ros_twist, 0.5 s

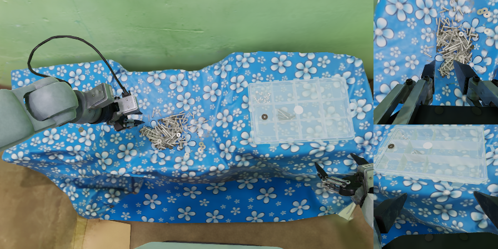R 294 -329 105, 78 22 -59, 26 -97 -3, 101. L 409 214 124, 21 -38 -90, -95 -31 -9, 28. Camera 140 2 873, 31 9 -95, 2 -100 -9

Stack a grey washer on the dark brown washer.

right_twist: {linear: {x: 0.000, y: 0.000, z: 0.000}, angular: {x: 0.00, y: 0.00, z: 0.00}}
right_gripper: {position: 0.101}
left_twist: {linear: {x: -0.001, y: 0.148, z: 0.001}, angular: {x: 0.01, y: 0.00, z: -0.08}}
left_gripper: {position: 0.028}
